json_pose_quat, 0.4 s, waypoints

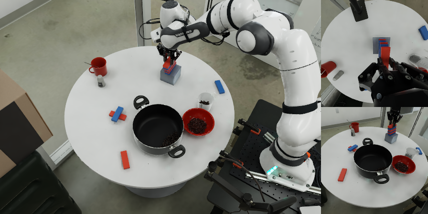R 675 -223 173, -1 0 -100, -100 -7 1, 29. Camera 170 679 1243, 30 -48 -82, -85 -53 1
{"arm": {"position": [0.675, -0.223, 0.173], "rotation": [0.003, 0.731, -0.682, -0.004], "gripper": 0.029}}

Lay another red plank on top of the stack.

{"arm": {"position": [0.676, -0.223, 0.170], "rotation": [0.002, 0.731, -0.682, -0.001], "gripper": 0.000}}
